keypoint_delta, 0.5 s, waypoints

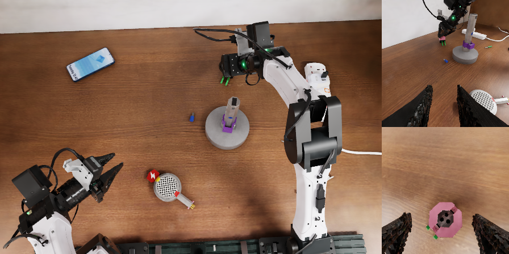R 123 851 536, -35 83 44, 93 24 28, 72. L -197 730 185, 68 27 68, 71 0 -71, 33. Camera 906, -1 94 35, 100 1 0

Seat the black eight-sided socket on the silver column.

R502517496496501494504503498 L501500499503502498496502503
